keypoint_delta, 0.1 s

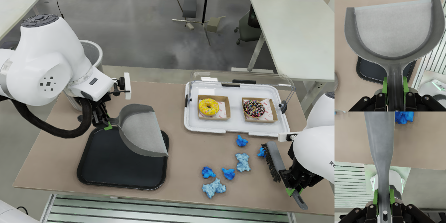R 396 694 230, -1 95 -31, 100 2 5, 21. L -187 559 394, 16 99 0, 27 -5 -96, 27. Camera 823, 0 79 62, 100 0 0

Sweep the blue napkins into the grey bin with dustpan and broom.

R520502498521501502479500500 L516525483500500530515497479
